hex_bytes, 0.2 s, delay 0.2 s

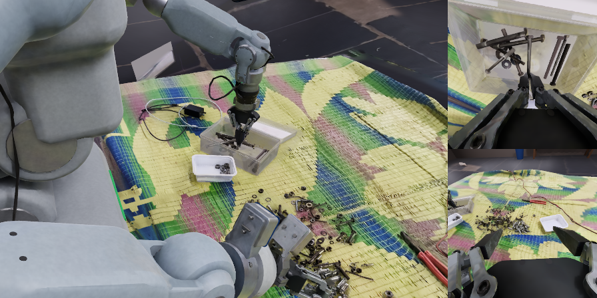R 142 575 470, 61 59 53, 65 2 -76, 101. L 43 749 1059, -10 99 -5, 91 8 -41, 6. Camera 809, 0 59 81, 100 0 0

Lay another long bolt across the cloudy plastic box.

8008008008008008000008098A48277F37DF89AFFF
